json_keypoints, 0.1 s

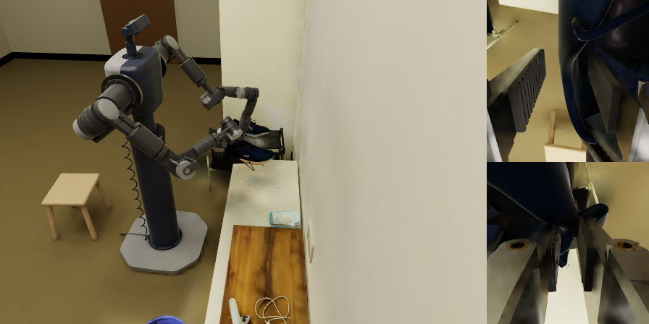R 369 171 222, -15 60 -78, -99 -9 13, 12. L 430 215 214, -29 8 -95, 20 -97 -14, 32. Camera 723 -1500 1331, -12 80 -59, 99 15 0
{"right": {"points": [387.6, 99.1, 316.3, 384.6, 172.8, 220.3, 353.5, 170.0, 224.3]}, "left": {"points": [465.5, 206.0, 328.7, 435.4, 190.1, 210.7, 425.1, 240.9, 218.0]}}

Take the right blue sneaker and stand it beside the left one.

{"right": {"points": [390.5, 97.6, 316.4, 381.9, 170.7, 221.1, 362.1, 169.0, 223.6]}, "left": {"points": [464.5, 207.0, 325.8, 434.5, 190.1, 207.7, 423.8, 242.7, 215.3]}}
